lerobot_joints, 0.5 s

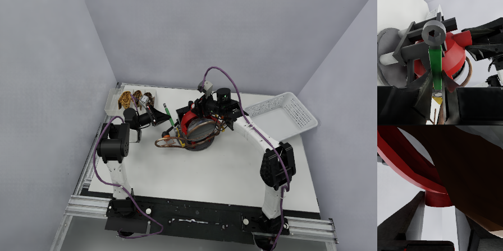R joints 31 115 98 -7 -24 -10, 463 50 225, 50 78 -37, -84 54 0, 42. L joints 6 119 53 69 63 -75, 440 187 153, 55 -83 2, -26 -15 95, 15. Camera -130 46 985, 53 3 -84, 9 -100 2
{"right_j1.pos": 31.4, "right_j2.pos": 114.6, "right_j3.pos": 98.0, "right_j4.pos": -7.2, "right_j5.pos": -23.9, "right_j6.pos": -10.4, "right_grip.pos": 46, "left_j1.pos": 5.8, "left_j2.pos": 118.8, "left_j3.pos": 52.8, "left_j4.pos": 68.7, "left_j5.pos": 62.5, "left_j6.pos": -75.0, "left_grip.pos": 16}

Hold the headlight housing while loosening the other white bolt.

{"right_j1.pos": 31.4, "right_j2.pos": 114.5, "right_j3.pos": 98.0, "right_j4.pos": -7.2, "right_j5.pos": -23.6, "right_j6.pos": -10.3, "right_grip.pos": 30, "left_j1.pos": 9.2, "left_j2.pos": 116.8, "left_j3.pos": 49.0, "left_j4.pos": 70.7, "left_j5.pos": 66.0, "left_j6.pos": -75.5, "left_grip.pos": 0}
